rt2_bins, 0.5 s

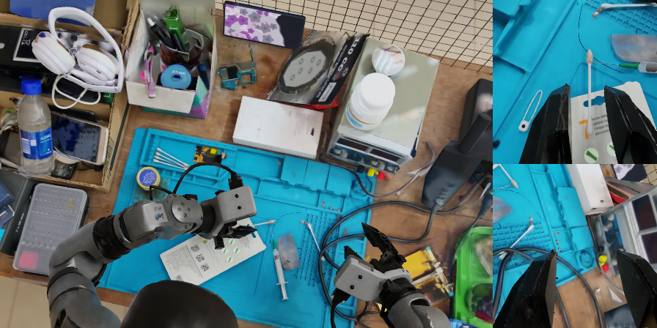R 251 -178 133, 64 55 -54, 75 -26 61, 45. L 250 -5 29, 27 -65 -71, -87 -48 12, 25. Camera 76 -48 1021, 26 8 -96, 28 -96 0

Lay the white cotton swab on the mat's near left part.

0 128 128 128 128 128 128 115 127 128 128 129 128 129 178
